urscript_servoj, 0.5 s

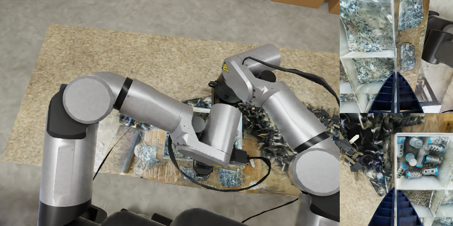R joints -111 -25 91 -47 61 -81 -151, 462 11 91, -3 8 -100, -97 -24 1, 3. L joints -118 42 -90 -108 -70 -73 -102, 285 2 93, -1 0 -100, -97 -25 1, 3. Camera 129 62 845, 34 10 -94, 33 -94 2
servoj([-1.9345, -0.4406, 1.5934, -0.8123, 1.0702, -1.4098, -2.6273]) # right
rq_move(248) # right
servoj([-2.0532, 0.7372, -1.5757, -1.8894, -1.2225, -1.2702, -1.7799]) # left
rq_move(247) # left

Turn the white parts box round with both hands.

servoj([-1.9414, -0.5306, 1.6098, -0.9467, 1.0732, -1.3566, -2.4454]) # right
rq_move(255) # right
servoj([-2.0386, 0.7819, -1.5665, -1.9285, -1.2380, -1.2813, -1.6310]) # left
rq_move(255) # left
